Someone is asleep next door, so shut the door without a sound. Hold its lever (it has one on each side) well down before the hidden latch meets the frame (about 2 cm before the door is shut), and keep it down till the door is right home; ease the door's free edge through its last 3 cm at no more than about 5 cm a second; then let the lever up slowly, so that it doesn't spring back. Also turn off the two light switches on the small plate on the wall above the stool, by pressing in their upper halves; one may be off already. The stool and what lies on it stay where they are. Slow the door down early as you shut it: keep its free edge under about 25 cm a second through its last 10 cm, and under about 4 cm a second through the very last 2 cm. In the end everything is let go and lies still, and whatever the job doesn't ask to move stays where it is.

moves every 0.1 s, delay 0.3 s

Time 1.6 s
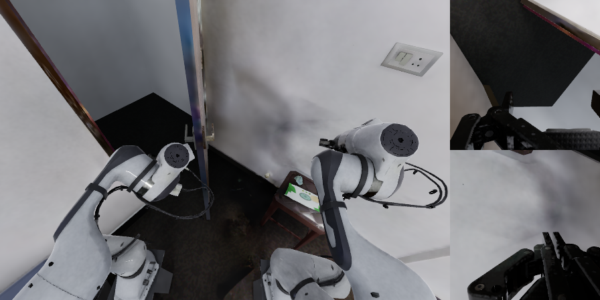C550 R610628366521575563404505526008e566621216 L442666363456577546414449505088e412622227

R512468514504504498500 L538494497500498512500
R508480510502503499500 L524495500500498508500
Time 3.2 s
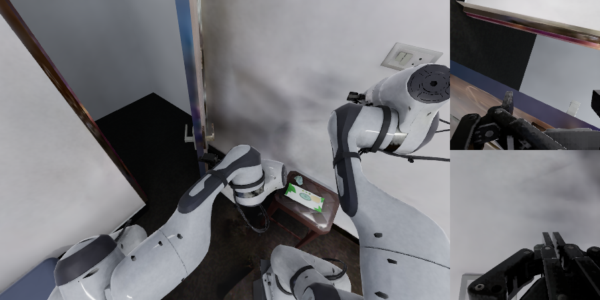C550 R628591384539559571411504545008e566608238 L487658360422545543451413501088e449621254

R517473520505505498500 L528492524499499512500
R511484515502503499500 L519497517499499508500
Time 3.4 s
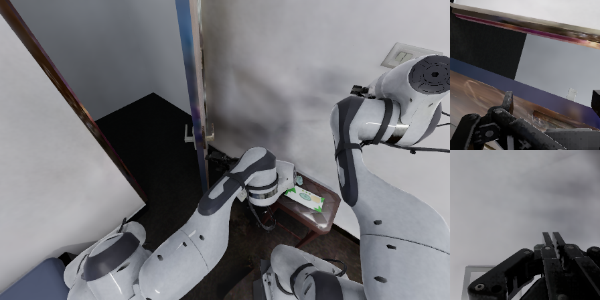C550 R629589386540559571411504546008e567607241 L490657361420541543455411501088e455624256

R510485514502503499500 L513497516499499506500
R512480515504503499500 L509493523499499507500
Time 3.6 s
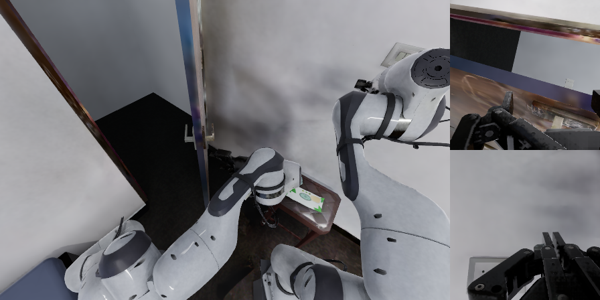C550 R633582390543555571413503550008e568606245 L496656367416533543464407501088e463631261

R518475521505504498500 L511495536500498512500
R513486516502503499500 L509501526500498509500
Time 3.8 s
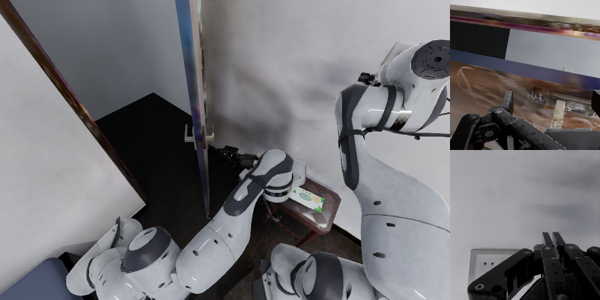C550 R635580392545554571414503551008e569604249 L499655369415530543467406501088e468636265

R511485514502503499500 L508498520500499507500
R511482514503504499500 L506492520499500507500
